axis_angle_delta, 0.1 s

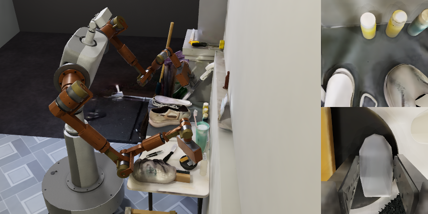R 546 -242 61, 17 12 -98, 61 -79 1, 24. L 527 284 194, 53 -5 -85, -8 -100 1, 84. Camera 519 -1561 1300, -9 82 -56, 99 10 0

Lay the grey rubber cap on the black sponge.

right position: 0.0 0.0 -0.2; rotation: -0.15 0.52 0.84 0.2; gripper: 0.0
left position: -0.1 -0.2 -0.2; rotation: 0.53 0.85 -0.06 0.2
